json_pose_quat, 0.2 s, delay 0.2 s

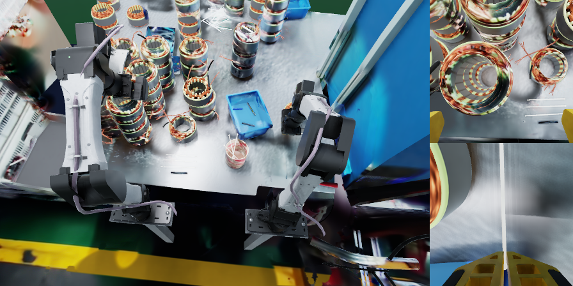R 356 -269 62, 20 4 -98, -98 -2 -21, 1. L 278 273 318, 47 1 -88, 1 -100 -1, 94. Camera -177 -14 878, 48 2 -88, 8 -100 2
{"right": {"position": [0.356, -0.269, 0.062], "rotation": [0.088, -0.712, 0.695, -0.058], "gripper": 0.001}, "left": {"position": [0.278, 0.273, 0.318], "rotation": [0.004, -0.970, -0.003, -0.242], "gripper": 0.094}}

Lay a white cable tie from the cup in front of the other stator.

{"right": {"position": [0.350, -0.266, 0.031], "rotation": [0.071, -0.716, 0.693, -0.046], "gripper": 0.000}}
